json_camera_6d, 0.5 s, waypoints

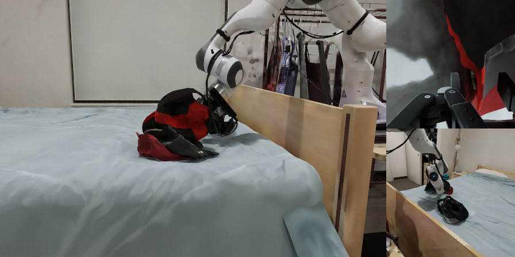R -38 14 1179, -64 71 -30, -64 -70 -31, 43. Camera 304, 0 -98 -20
{"arm": {"position": [-0.038, 0.014, 1.179], "rotation": [0.433, 0.007, -0.902, -0.639, -0.703, -0.312], "gripper": 0.043}}

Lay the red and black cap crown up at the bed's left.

{"arm": {"position": [-0.038, 0.013, 1.180], "rotation": [0.431, 0.002, -0.902, -0.644, -0.699, -0.309], "gripper": 0.000}}
